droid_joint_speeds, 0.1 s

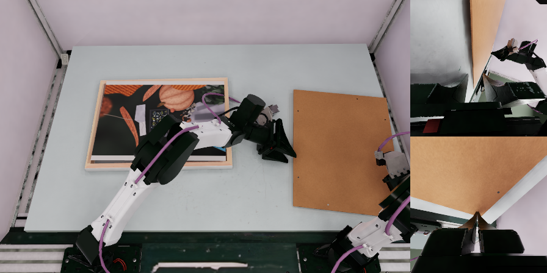R joints -51 89 46 -46 -7 -71, 133 -495 17, 10 5 -99, 35 -94 -1, 0. L joints -47 145 101 7 44 -62, 297 -214 25, -11 -89 -44, -5 -43 90, 38. Camera -163 20 942, 50 2 -87, 0 -100 -2

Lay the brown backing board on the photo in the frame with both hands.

[0.00, 0.00, 0.00, 0.00, 0.00, 0.00, 1.00, -0.07, 0.04, 0.10, -0.02, -0.06, -0.06, 0.53]
